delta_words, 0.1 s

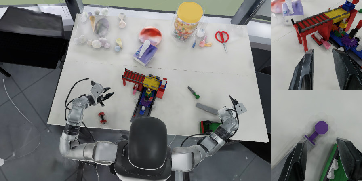R 501 939 252, 50 85 19, 38 -2 -93, 41. L -110 835 347, 73 38 56, 61 0 -79, 25. Camera 993, 2 92 39, 100 -2 0

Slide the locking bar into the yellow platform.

R right 6 down 6 away 1 tipaway 0 close 1 L right 0
